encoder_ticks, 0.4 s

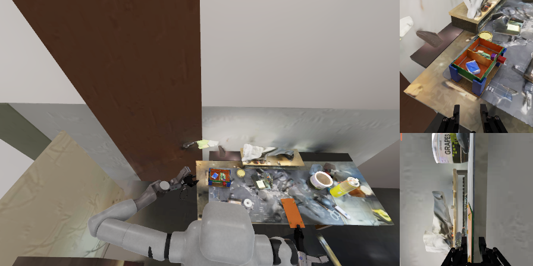R joints -43 11 42 -68 98 32 54, 172 -555 0, 98 -20 0, 0 0 -100, 18. L joints -75 78 104 -120 -66 8 -10, 409 126 159, 47 -72 -50, -84 -55 0, 32. Camera -63 66 1197, 65 3 -76, 4 -100 -1
1562,2178,2521,1273,3163,2415,2661,18,1193,2932,3227,679,1301,2135,1936,32

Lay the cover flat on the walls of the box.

1560,2180,2520,1266,3161,2413,2657,0,1193,2932,3227,679,1301,2135,1936,32
